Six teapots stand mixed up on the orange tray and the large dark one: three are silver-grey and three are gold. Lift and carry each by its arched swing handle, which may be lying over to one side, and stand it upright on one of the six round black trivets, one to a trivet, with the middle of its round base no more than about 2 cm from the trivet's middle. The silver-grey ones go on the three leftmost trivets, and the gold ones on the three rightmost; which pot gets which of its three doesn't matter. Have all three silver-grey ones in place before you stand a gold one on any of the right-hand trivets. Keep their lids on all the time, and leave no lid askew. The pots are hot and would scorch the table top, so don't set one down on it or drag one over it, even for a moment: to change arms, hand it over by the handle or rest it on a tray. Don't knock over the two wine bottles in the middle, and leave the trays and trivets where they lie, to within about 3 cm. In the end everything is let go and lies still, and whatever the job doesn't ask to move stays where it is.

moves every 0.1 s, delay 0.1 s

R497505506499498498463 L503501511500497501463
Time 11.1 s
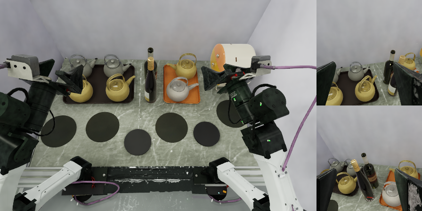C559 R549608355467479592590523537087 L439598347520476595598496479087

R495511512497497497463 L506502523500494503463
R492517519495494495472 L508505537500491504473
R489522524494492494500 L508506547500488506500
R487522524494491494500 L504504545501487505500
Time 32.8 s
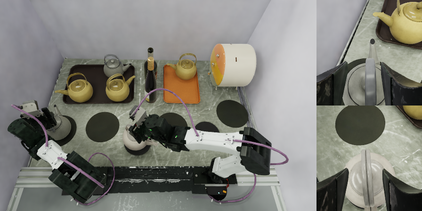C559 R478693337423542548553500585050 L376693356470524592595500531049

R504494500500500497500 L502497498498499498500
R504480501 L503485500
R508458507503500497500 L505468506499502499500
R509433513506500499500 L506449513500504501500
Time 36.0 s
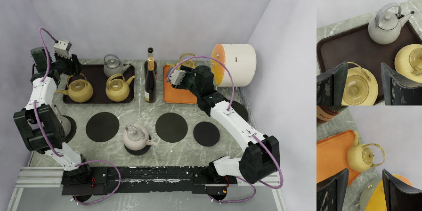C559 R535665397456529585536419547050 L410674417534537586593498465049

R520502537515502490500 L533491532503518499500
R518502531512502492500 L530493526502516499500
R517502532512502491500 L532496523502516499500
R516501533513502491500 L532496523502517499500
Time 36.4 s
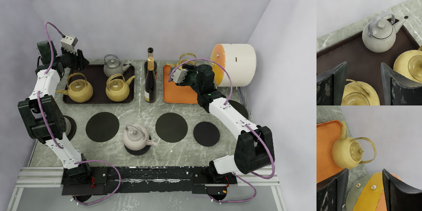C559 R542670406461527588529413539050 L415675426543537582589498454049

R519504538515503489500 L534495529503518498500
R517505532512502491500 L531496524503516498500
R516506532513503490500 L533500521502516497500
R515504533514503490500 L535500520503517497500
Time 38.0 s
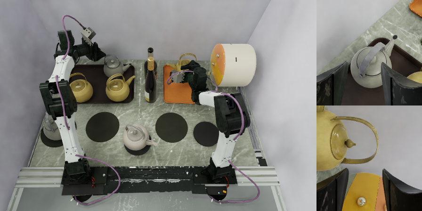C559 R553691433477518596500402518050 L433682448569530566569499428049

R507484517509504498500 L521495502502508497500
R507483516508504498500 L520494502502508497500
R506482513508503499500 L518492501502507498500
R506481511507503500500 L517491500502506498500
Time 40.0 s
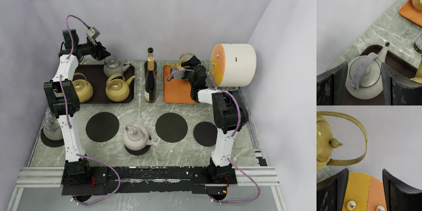C559 R555688438481511598497401510050 L439682449575526561563497423049

L499497500
L499497500
L502500502500502501517
L504504504500504501517
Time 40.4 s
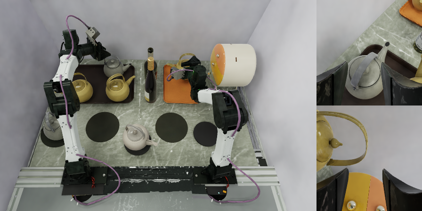C559 R555688438481511598497401510050 L439682449575526561563497423053

L508510507500507501513
L509519508500509501500
L511532506498509500500
L514538504496509500500
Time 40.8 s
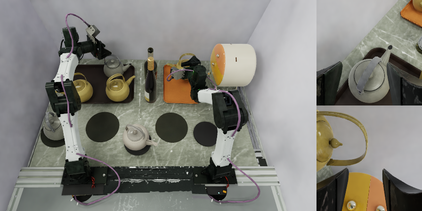C559 R555688438481511598497401510050 L440682452577525558560500420066

L514534502497508500500
L514527503499507500500
L513522501500506500500
L510518501501505500500
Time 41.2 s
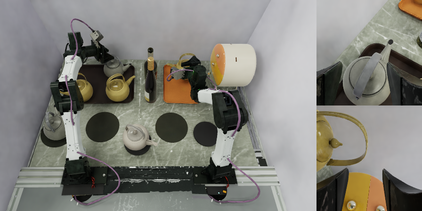C559 R555688438481511598497401510050 L442691453580527554557497418066

L508514501501504501500
L506512501501503501500
L506512501501503501500
L506512501500503500500
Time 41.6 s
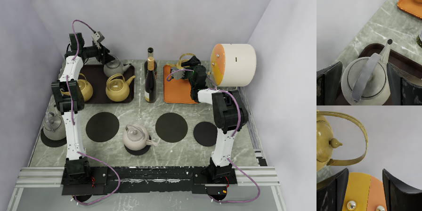C559 R555688438481511598497401510050 L443692453580527554556497417066

L505512501
L505512500
L504510500500503500460
L503503500501502501460
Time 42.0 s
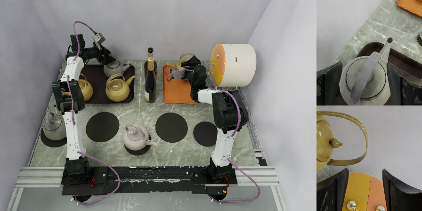C559 R555688438481511598497401510050 L444696453581527552555496417058

L502496500502501500460
L501494500502501500471
L501494499501500500475
L500494499500500500488
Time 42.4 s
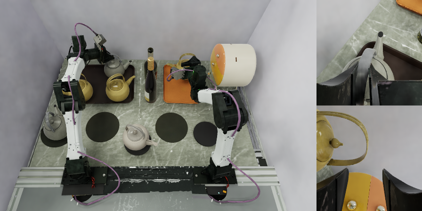C559 R555688438481511598497401510050 L445696453582526551553498415005

L498496501
L498496501
L498495501
L498489502
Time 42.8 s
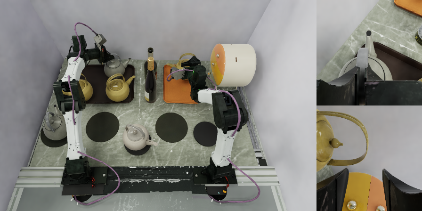C559 R555688438481511598497401510050 L445696453582527550553496415005

L498483501
L498472500502498500496
L499464499502498500496
L500457496502496500496
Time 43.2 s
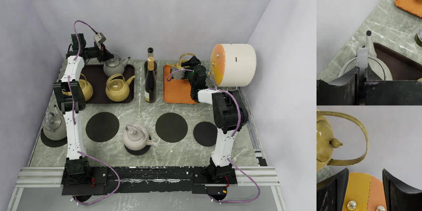C559 R555688438481511598497401510050 L444694453581528551554496416005

L501446493503495500496
L502452493503496499496
L503454493504497499496
L503458494505498499496
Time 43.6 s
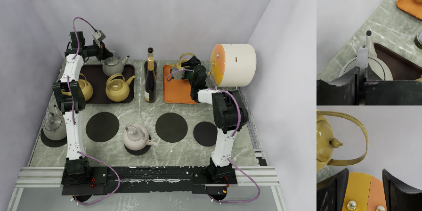C559 R555688438481511598497401510050 L444689452579530554557495418005

L503465495505499499496
L502470495504499499496
L502470496505500499496
L502470497505500500496
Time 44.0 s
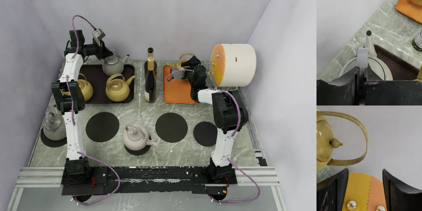C559 R555688438481511598497401510050 L444688451579530554558493419005

L502471498506500500496
L502479499505500500496
L501489501503500500496
L500501502
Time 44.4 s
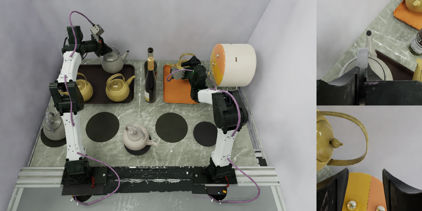C559 R555688438481511598497401510050 L445678451579526556558498419005

L499510502
L499512502
L499512502
L499512502
L499511502
L499511502
L499511502
L499511502
L499510502
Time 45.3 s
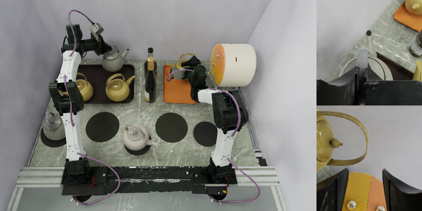C559 R555688438481511598497401510050 L445678451579526556558498419005

L499507501
L499502501
L499498500
L499496500
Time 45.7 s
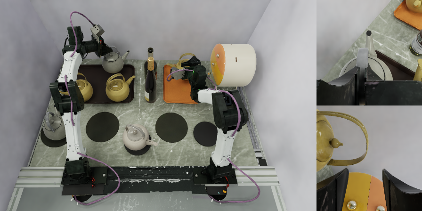C559 R555688438481511598497401510050 L445681451579527555558497419005

L500496500
L495492495
L491487490501499500496
L485480482501498500496
L480472473501497500496
L474454466504496501496
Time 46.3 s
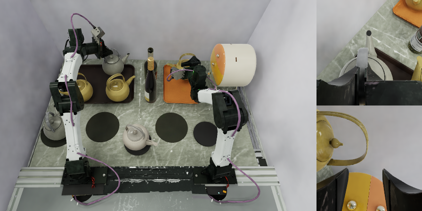C559 R555688438481511598497401510050 L444686448578531554559491420005

L470437463509496501496
L478439472511497502496
L485449476510499501496
L487461474507499501496
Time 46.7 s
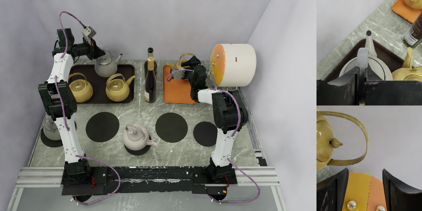C559 R555688438481511598497401510050 L436673441575529560564495423005

L486471465504499500496
L482471460502498500496
R499500503500500501484 L479461456504497500496
R499500506500501501484 L480454454506498500496
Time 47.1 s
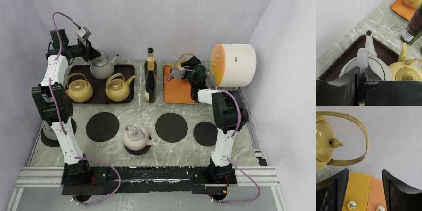C559 R555688438481511598497401510046 L431671433572530562567494426005

R498500508501501501488 L485459452505499500496
R498503510 L488465450504499500496
R499510511499502500500 L489472449502499499496
R500513512498503500500 L490479450501499499496
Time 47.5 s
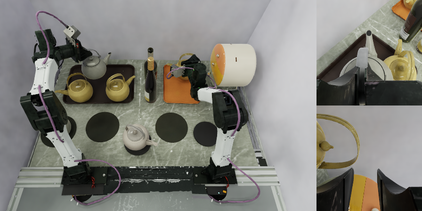C559 R554685441481508598497400507034 L425662422569528567570498429005

R500512513498504500500 L492482448501499499496
R499511514499504500500 L494484445501498499496
R498511514499503500500 L497488446
R496512514498503500500 L502491445501499498496
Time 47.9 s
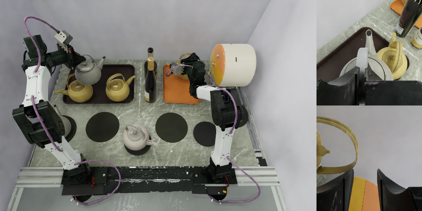C559 R555685445484506598498400506034 L421658409565528570573498432005

R495513514498503500500 L505495446501499499496
R495512513498502500500 L508501448500499498496
R495512513 L511504451501499499496
R496514512497502500500 L513507452501499499496
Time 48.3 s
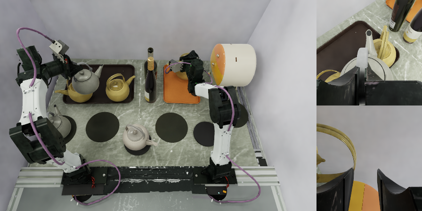C559 R554685449485505599498400505034 L422658395563528572576498435005

R496514512497502500500 L514511455501499499496
R496514511497502500500 L515513458502498499496
R496514510 L516515461502497499496
R496514509 L515517465502497499496
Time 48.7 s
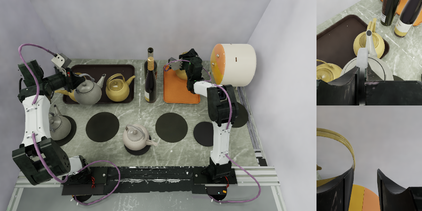C559 R554685452486505599498400505034 L427663381562528573576498436005

R496514508 L515520467501496499496
R496514508 L515523470501496500496
R496514507 L514525472500496500496
R497514505 L514529473499496499496
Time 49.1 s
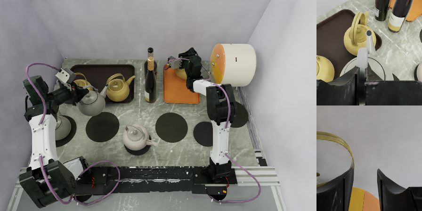C559 R553685455486506599498400505034 L432669370560527576579499438005

R497513503 L514532475500496499496
R497513501 L510529481500496499496
R497513501 L508530486499497499496
R497513501 L506529490500497500496
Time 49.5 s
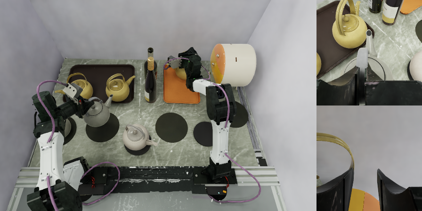C559 R553685455487506599498400506034 L436677362559526577580498440005

R497513501 L503530495
R497512501 L502530496
R498508501499500500466 L500518500
R499503500500500501466 L499509502
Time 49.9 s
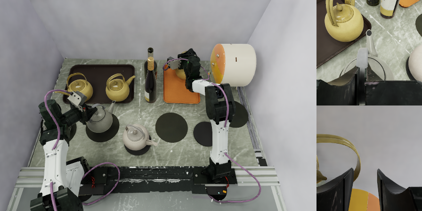C559 R552689455487508599497400508023 L437686360558527577580498441005

R501498500501500501477 L499503502
R501496500 L500502502
R501496500 L500504501
R501496500 L500505501
